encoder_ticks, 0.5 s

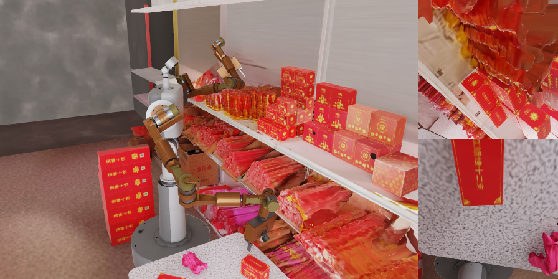R joints 121 -40 -111 -65 73 95 50, 505 -622 196, -12 12 -98, -69 -72 0, 84. L joints -25 108 -120 -117 103 147 -9, 450 425 761, 64 0 -77, 77 -1 64, 84. Base. Camera 353 -1810 1127, -5 94 -34, 100 5 0
3429,1588,790,1305,2874,3131,2618,84,1765,3273,688,712,3220,3722,1942,84,0,0,2048

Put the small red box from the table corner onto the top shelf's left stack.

3444,1564,771,1360,2858,3106,2578,84,1765,3273,688,712,3220,3722,1942,84,0,0,2048
